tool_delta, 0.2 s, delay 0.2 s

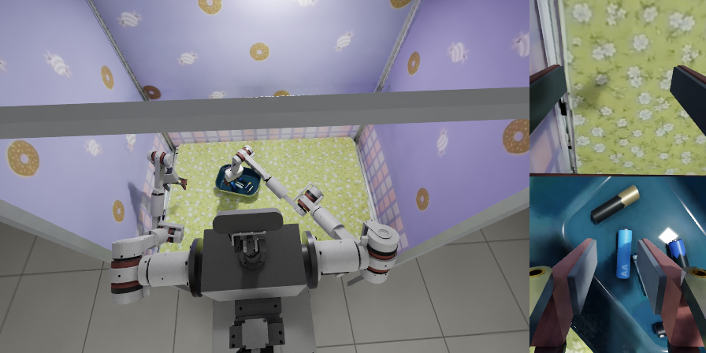R -196 1242 677, -20 96 19, 80 5 60, 32. L -469 1190 608, 2 100 2, 100 -2 6, 78. Camera 1298, -1 87 50, 100 1 0

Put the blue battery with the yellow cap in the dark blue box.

R450574441496491513501 L500500500
